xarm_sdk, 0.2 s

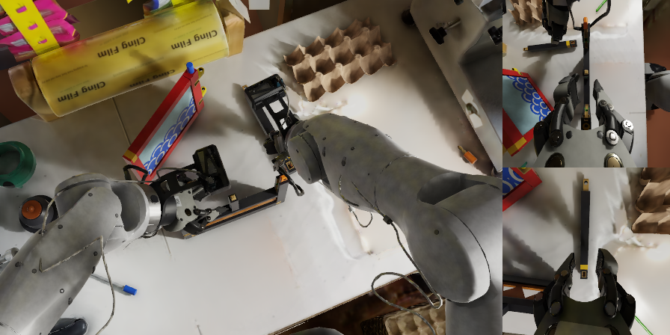R 536 -200 58, 50 6 -86, 11 -99 0, 39. L 431 -31 163, 0 -70 -71, -100 3 -2, 23. Camera 200 2 1063, 28 -12 -95, -39 -92 0
right.set_servo_cartesian([536.5, -200.1, 58.1, -179.8, -30.2, 6.1])
right.set_gripper_position(276)
left.set_servo_cartesian([431.3, -31.2, 162.6, -178.5, -44.4, -92.5])
left.set_gripper_position(164)

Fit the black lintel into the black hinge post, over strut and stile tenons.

right.set_servo_cartesian([540.3, -196.5, 52.1, -180.1, -29.7, 5.2])
right.set_gripper_position(284)
left.set_servo_cartesian([431.3, -31.2, 162.6, -178.3, -44.4, -92.5])
left.set_gripper_position(165)
